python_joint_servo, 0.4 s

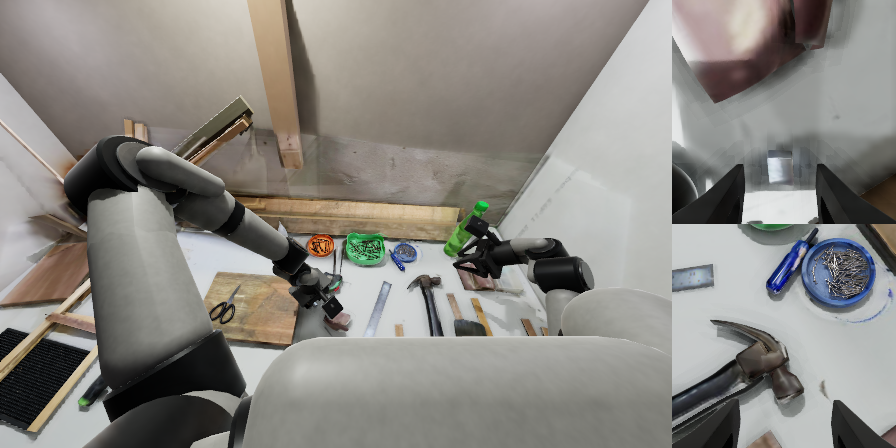R joints 29 23 32 -141 -26 33 -94, 420 -273 149, 37 52 -77, 81 -58 0, 41. L joints 59 169 52 -126 28 12 -28, 366 131 16, -4 -2 -100, -69 73 1, 34. Torso joints 692. Base. Camera 65 62 656, 70 0 -72, 0 -100 0
right.servo_j([0.505, 0.396, 0.555, -2.461, -0.455, 0.573, -1.634])
right.gripper.move(0.041)
left.servo_j([1.030, 2.949, 0.906, -2.201, 0.491, 0.202, -0.494])
left.gripper.move(0.034)
torso.move(0.692)
base.move(0.000, 0.000, 0.000)

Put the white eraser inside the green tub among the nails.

right.servo_j([0.501, 0.399, 0.559, -2.471, -0.455, 0.583, -1.643])
right.gripper.move(0.042)
left.servo_j([1.025, 2.953, 0.899, -2.202, 0.496, 0.191, -0.487])
torso.move(0.687)
base.move(0.000, 0.000, 0.002)
